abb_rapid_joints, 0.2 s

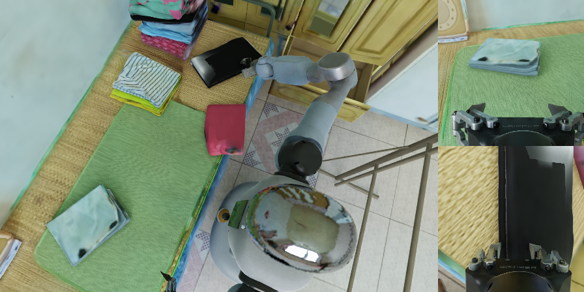R joints -126 10 58 78 19 -15 -9, 335 -778 40, 46 -41 -78, 59 -52 62, 49. L joints 111 -77 -73 -137 -19 34 39, 303 335 180, 79 -20 -58, -26 -97 -2, 103. Camera 144 50 1233, 11 -28 -95, -93 -37 0
T_ROB_R: MoveAbsJ [-126.2,9.9,58.0,77.9,18.5,-14.7,-9.3], vmax, fine, tool0;
T_ROB_R: g_MoveTo 48.9;
T_ROB_L: MoveAbsJ [111.3,-77.0,-73.1,-136.7,-18.7,34.1,38.6], vmax, fine, tool0;
T_ROB_L: g_MoveTo 103.4;

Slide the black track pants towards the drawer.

T_ROB_R: MoveAbsJ [-126.3,9.8,57.8,77.9,18.7,-14.5,-9.2], vmax, fine, tool0;
T_ROB_R: g_MoveTo 6.0;
